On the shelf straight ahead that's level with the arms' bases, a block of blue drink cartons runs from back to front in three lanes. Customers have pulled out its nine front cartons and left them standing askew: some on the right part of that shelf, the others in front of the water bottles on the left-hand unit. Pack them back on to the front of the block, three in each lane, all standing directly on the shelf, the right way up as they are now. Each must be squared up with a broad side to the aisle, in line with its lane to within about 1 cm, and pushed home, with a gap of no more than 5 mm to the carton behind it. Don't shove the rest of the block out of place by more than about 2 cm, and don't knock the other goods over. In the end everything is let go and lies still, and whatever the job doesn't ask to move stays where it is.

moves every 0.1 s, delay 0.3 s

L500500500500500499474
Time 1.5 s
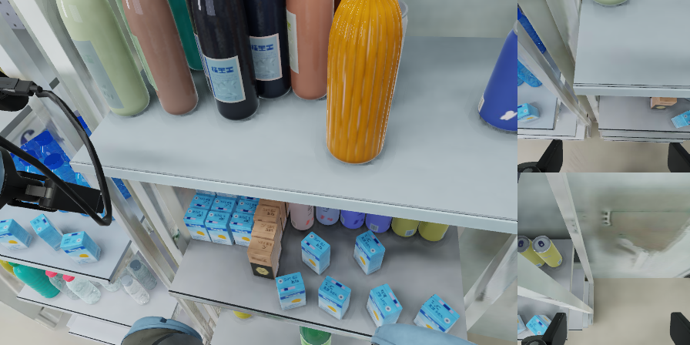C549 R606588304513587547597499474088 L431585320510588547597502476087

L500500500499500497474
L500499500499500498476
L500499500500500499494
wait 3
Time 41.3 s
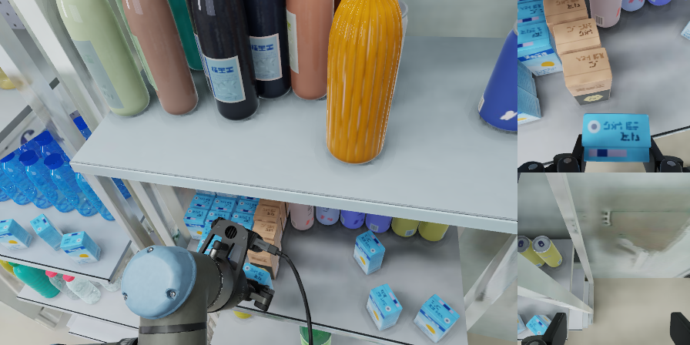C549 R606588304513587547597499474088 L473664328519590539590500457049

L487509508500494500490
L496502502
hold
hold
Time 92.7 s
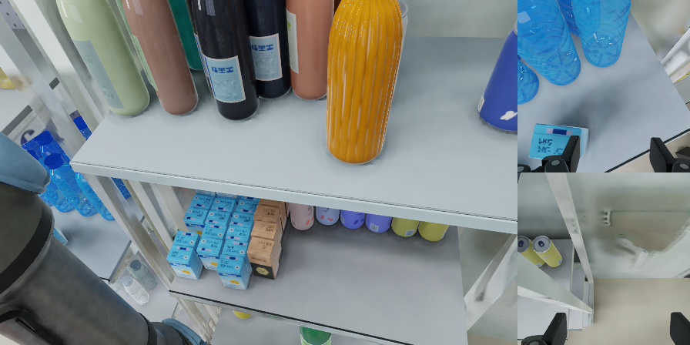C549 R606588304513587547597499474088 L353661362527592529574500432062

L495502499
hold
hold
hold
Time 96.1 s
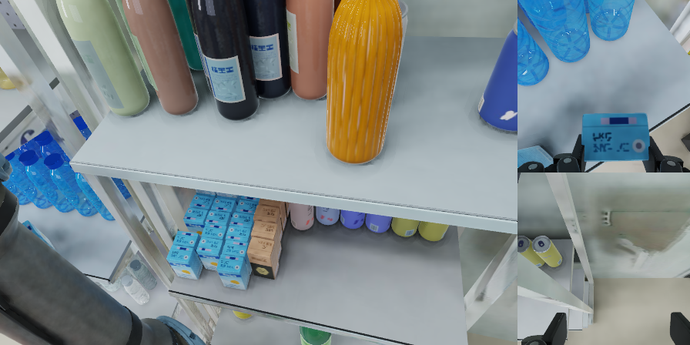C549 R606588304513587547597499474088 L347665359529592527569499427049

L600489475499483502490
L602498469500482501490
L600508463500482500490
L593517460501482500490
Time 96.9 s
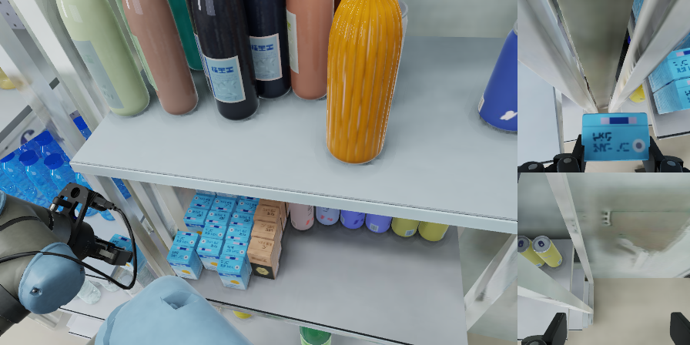C549 R606588304513587547597499474088 L415663340514593535592500462049

L523515485501494499490
L510507493
L502502499
hold
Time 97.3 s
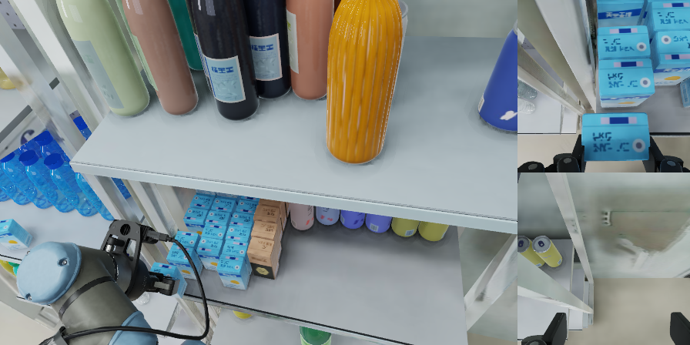C549 R606588304513587547597499474088 L432672331510592539597500474049

hold
hold
hold
L502501505
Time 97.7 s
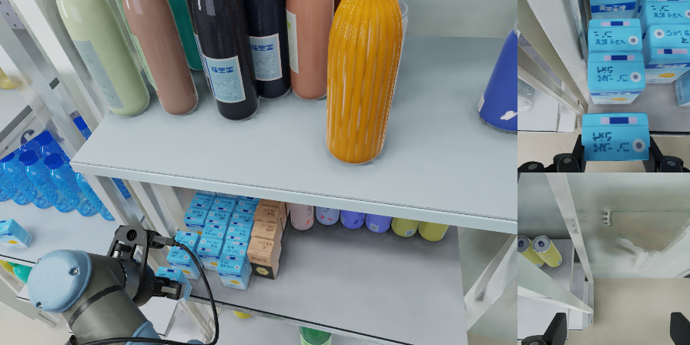C549 R606588304513587547597499474088 L432672330510592539597500475049

L503502509
L505503512
L503502511
L502501508
L501500507
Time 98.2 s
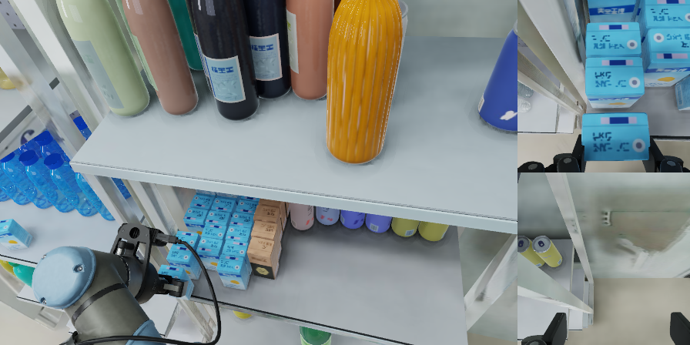C549 R606588304513587547597499474088 L433673333510592539597500475049

L501499508
L502499509
L502499509
L502499508
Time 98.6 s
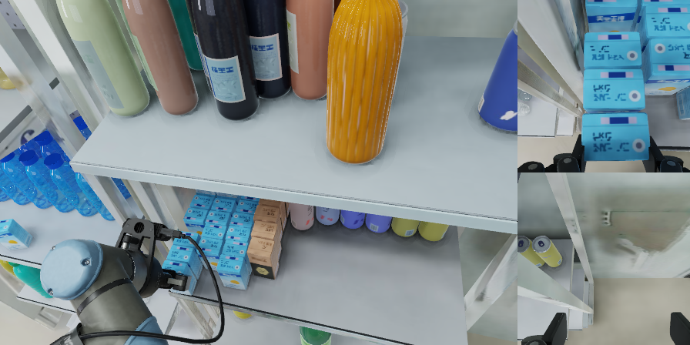C549 R606588304513587547597499474088 L434674335510592539597500475049

L501499507
L500499506
L500499506
L501499506
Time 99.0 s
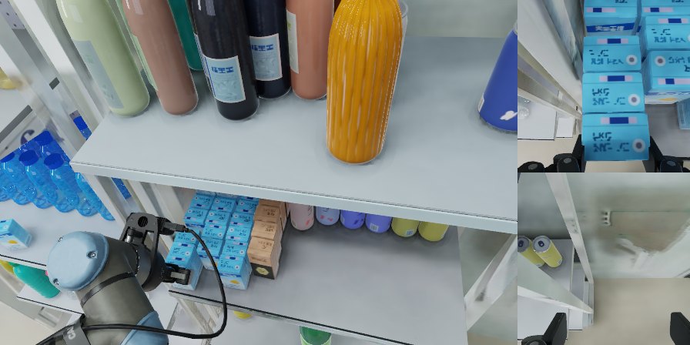C549 R606588304513587547597499474088 L435674338510592539597500475049

L501499505
L501499504
L500499504
L500498504
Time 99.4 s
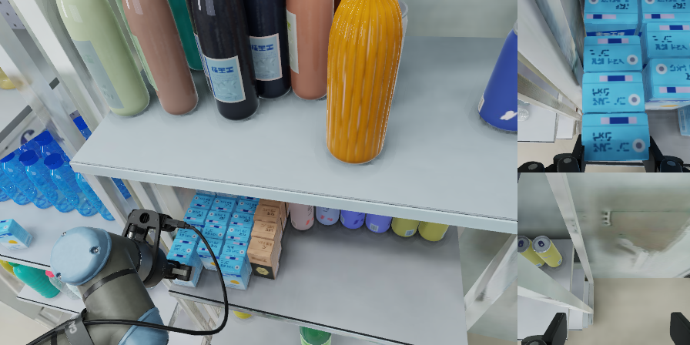C549 R606588304513587547597499474088 L435674340510592539597500475049

L500498504
L500499504
L500499504
L500499504
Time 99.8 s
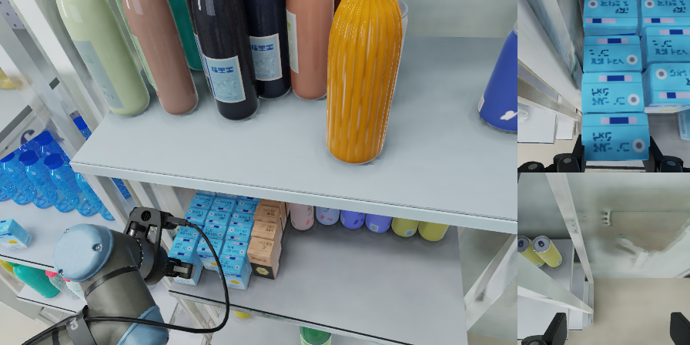C549 R606588304513587547597499474088 L435674341510592539597500475049

L500498503
L500500503
L500500503
L500500504
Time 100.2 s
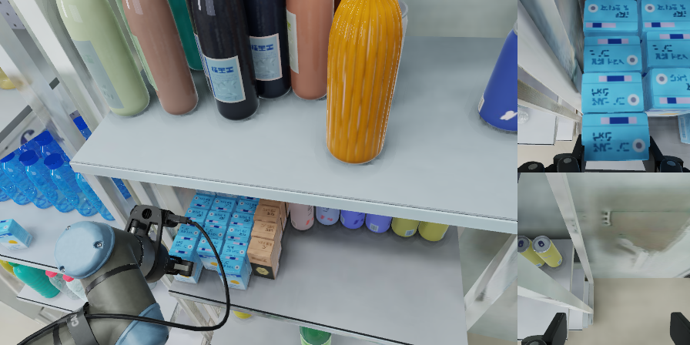C549 R606588304513587547597499474088 L436674342511592539597500475049

L500499504
L500499503
L500499502
hold
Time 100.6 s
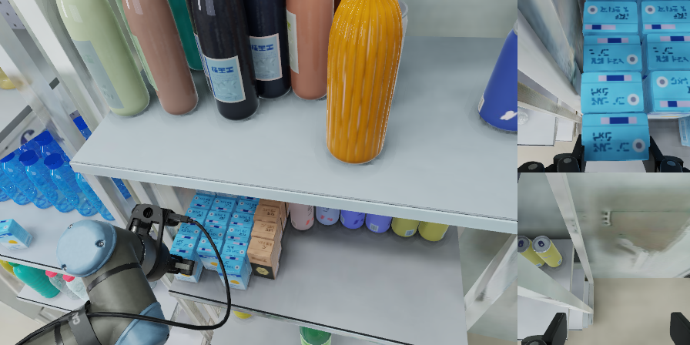C549 R606588304513587547597499474088 L436674343510592539597500475049

hold
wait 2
L499499501501501500527
L499500500500501500527
L500500500500501500527
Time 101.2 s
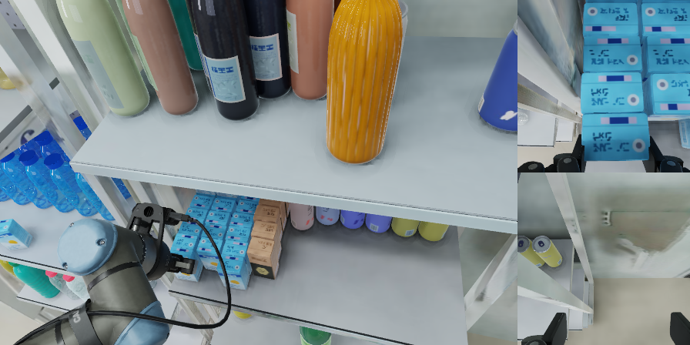C549 R606588304513587547597499474088 L436674343510592539597500475049

L500500499500500500518
L498493493500500500505
L496487486
L494479477
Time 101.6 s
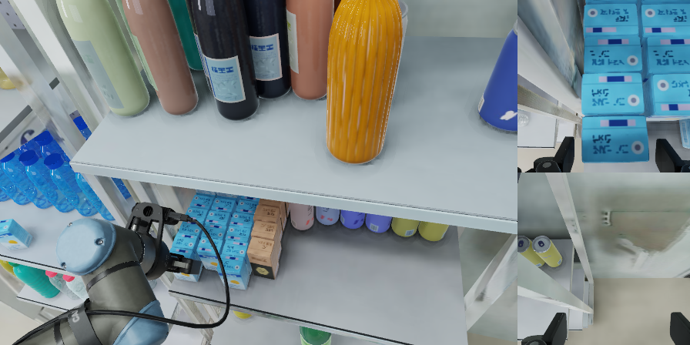C549 R606588304513587547597499474088 L436674343511592539597500474073

L493474474
L495481482
L498492492
L500501500
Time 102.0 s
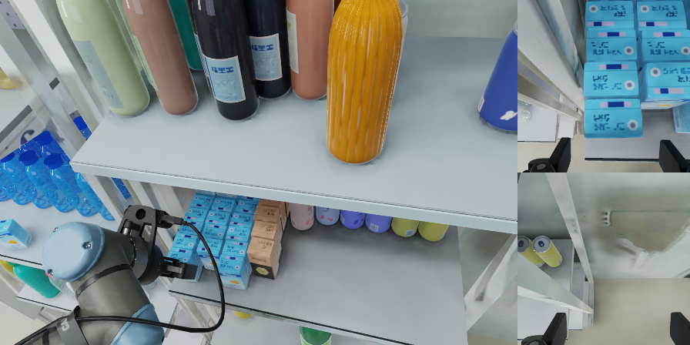C549 R606588304513587547597499474088 L434669338511592539597500474076

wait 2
L496498502
L484493510500498500500
L465485521500496500500
L444479533500493500500
L424477540500492500500
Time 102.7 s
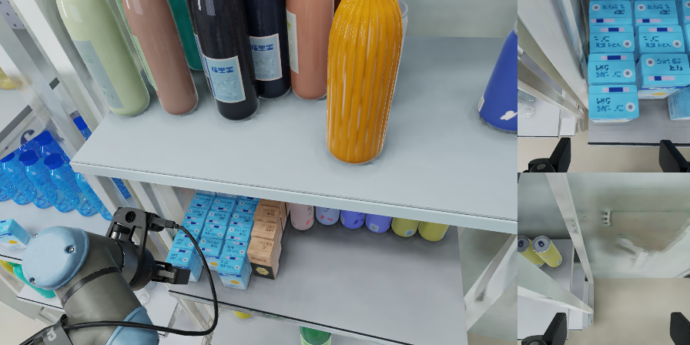C549 R606588304513587547597499474088 L432664335510592539597500474076

L406479543500491500500
L390485541500490500500
L378492536500489499500
L370502529500489499500
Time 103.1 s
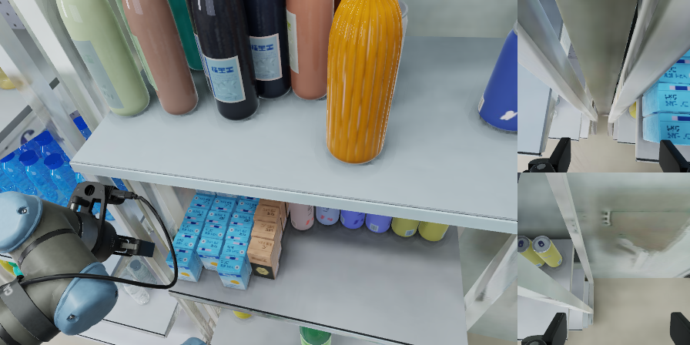C549 R606588304513587547597499474088 L407657348507592540599500483076

L369511519500489500500
L374519509500490500500
L385524500500491500500
L402526494500492500500
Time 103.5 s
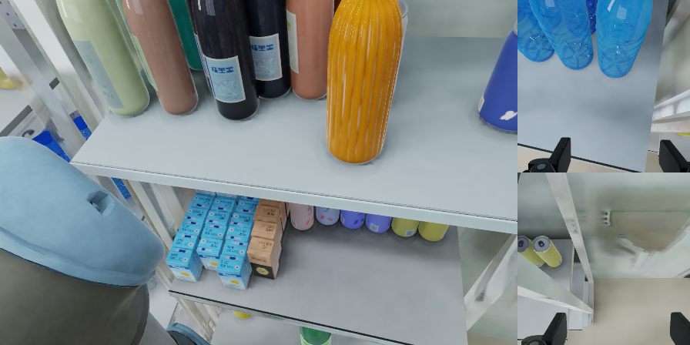C549 R606588304513587547597499474088 L361656359502591540600500497076

L425523492500494500500
L454516493500496500500
L479507496
L496502498
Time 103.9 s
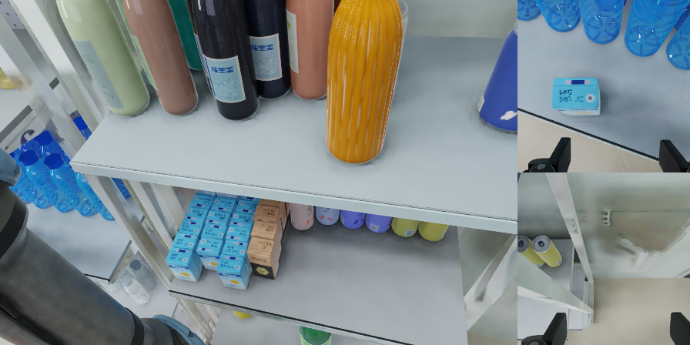C549 R606588304513587547597499474088 L328663359497591540600500506076

hold
hold
hold
L500511513500501500500
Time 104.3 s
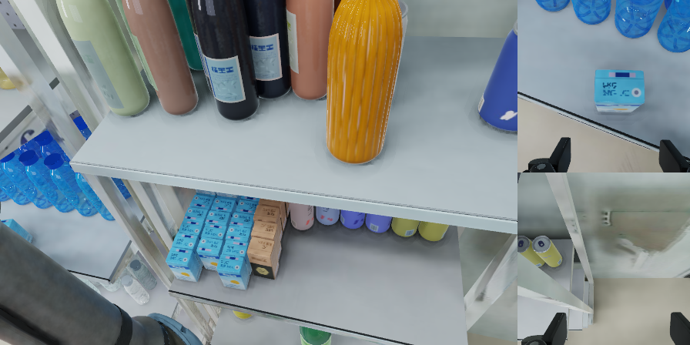C549 R606588304513587547597499474088 L319666357496591540600500509076

L502533538500503500500
L505543549500504500500
L505530533
L502509510
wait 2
